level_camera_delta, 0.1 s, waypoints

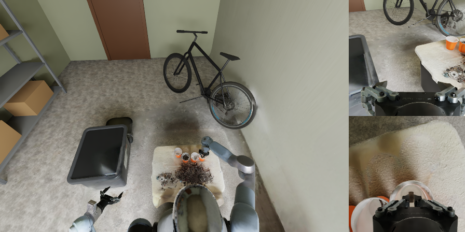R 249 1320 669, 0 100 8, 96 2 -28, 10. L -413 1118 329, 26 56 79, 95 0 -32, 103. Camera 1356, -1 74 67, 100 1 0

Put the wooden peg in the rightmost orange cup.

R500498503501500500490
